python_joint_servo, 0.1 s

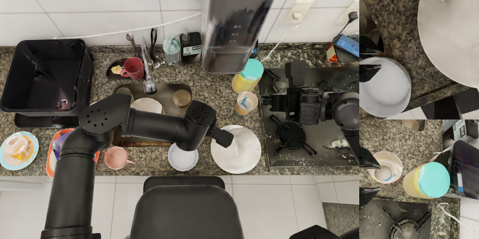R joints -35 -65 28 -105 -117 64 -44, 486 -303 315, 50 19 -85, 16 -98 -13, 29. L joints 98 173 72 -98 19 65 -68, 354 -24 186, -15 15 -98, -89 42 20, 17. Camera 150 -1 1048, 33 3 -94, 1 -100 -2
right.servo_j([-0.604, -1.136, 0.492, -1.839, -2.049, 1.109, -0.767])
right.gripper.move(0.029)
left.servo_j([1.719, 3.026, 1.252, -1.706, 0.328, 1.136, -1.183])
left.gripper.move(0.017)

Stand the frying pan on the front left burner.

right.servo_j([-0.585, -1.100, 0.506, -1.875, -2.053, 1.064, -0.805])
right.gripper.move(0.030)
left.servo_j([1.677, 2.962, 1.274, -1.774, 0.339, 1.144, -1.190])
left.gripper.move(0.018)
